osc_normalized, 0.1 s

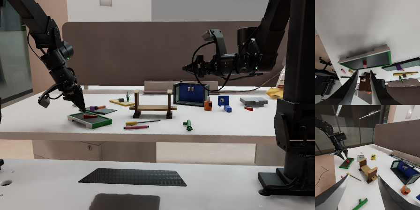R 378 -124 177, 53 84 -12, 84 -54 -6, 67. L 371 221 51, 17 -40 -90, 92 40 0, 28. Camera -474 -85 264, 97 8 -23, 8 -100 0

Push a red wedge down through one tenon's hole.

[0.001, 0.000, 0.002, 0.000, 0.000, 0.000, -0.57, 0.003, -0.006, -0.018, 0.001, -0.001, -0.008, 0.39]
